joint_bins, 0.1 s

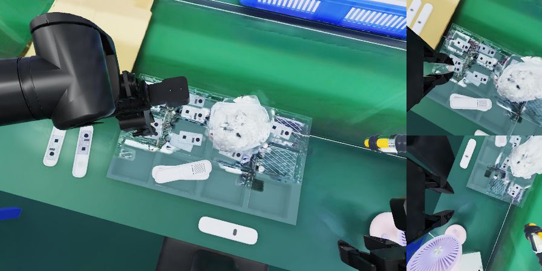R joints 68 -93 -63 -152 -153 45 -71, 215 -222 134, 16 7 -98, 37 -93 0, 49. L joints 55 116 51 -126 72 68 -17, 370 288 87, 8 -5 -100, -91 -42 -5, 17. Camera 210 111 692, 27 6 -96, 25 -97 1

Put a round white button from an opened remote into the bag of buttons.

128 128 128 128 128 128 128 133 133 137 136 134 150 130 147 9
